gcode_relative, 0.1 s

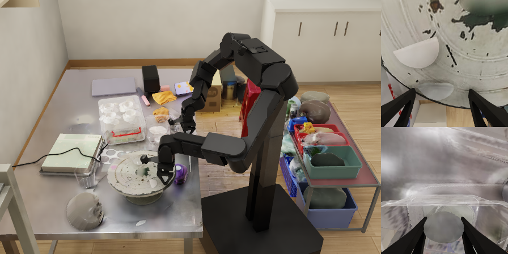R 244 -244 27, 5 -1 -100, -8 -100 0, 45. L 486 171 140, 4 -2 -100, -38 -93 0, 73. Camera 835 1418 1278, -29 -77 -56, -94 35 0

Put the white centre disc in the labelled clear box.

T1 G91 G1 X0.0 Y0.0 Z0.0 A0.0 B0.0 C0.0 S40.6
T2 G91 G1 X-1.3 Y0.1 Z-3.7 A0.0 B0.0 C0.0 S74.2
